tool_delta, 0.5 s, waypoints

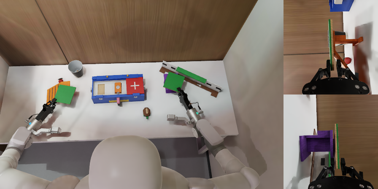R 227 1138 568, -41 0 91, 0 -100 0, 14. L -476 1148 502, 51 1 86, -1 100 0, 14. Camera 1228, 1 90 43, 100 -1 0

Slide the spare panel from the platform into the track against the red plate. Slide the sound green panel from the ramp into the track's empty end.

R499499500500500500486 L499497503501500500486
